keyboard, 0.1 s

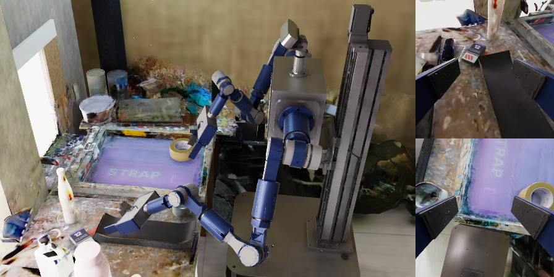R -64 1077 1498, -45 89 -3, -7 0 100, 83. L -320 1132 1143, -73 62 30, 39 2 92, 83. Camera 1367, 0 56 83, 100 0 0

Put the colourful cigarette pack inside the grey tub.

R> d1 r2 w2 z3 L> a13 f2 w3 k1 e1 l1 x2
